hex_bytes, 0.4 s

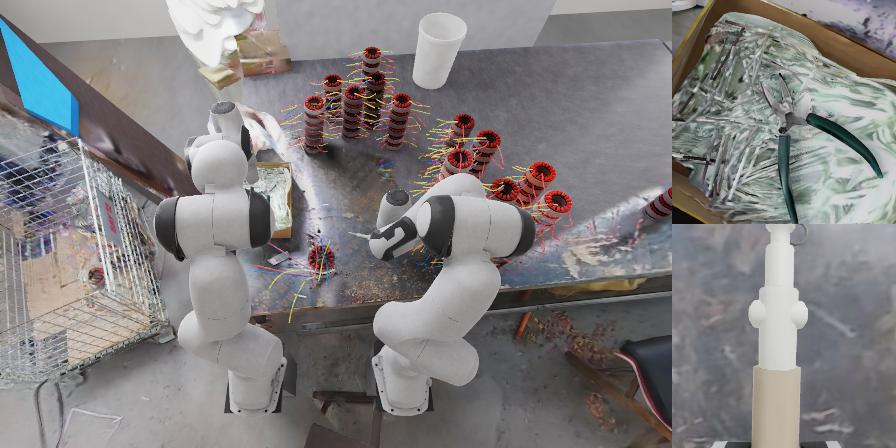R 182 1152 568, 0 100 -1, 24 1 97, 19. L -313 984 757, 0 100 -1, 50 -1 -86, 37. Camera 1218, 0 88 48, 100 0 0

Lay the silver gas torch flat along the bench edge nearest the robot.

62F3E887D8047F847EFFF800800800800800800892
